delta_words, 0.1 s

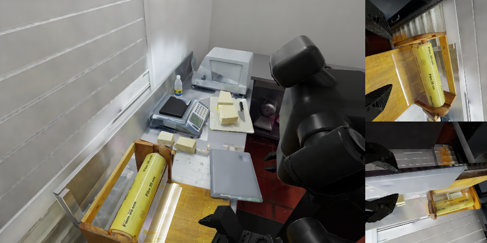R 448 831 716, -96 26 -5, -26 -94 23, 52. L 19 629 267, -68 59 44, 56 2 83, 95. Camera 888, 1 61 79, 100 -1 0

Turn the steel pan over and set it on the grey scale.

R left 2 up 6 near 33 tipnear 3 cw 6 tipleft 1 open 1
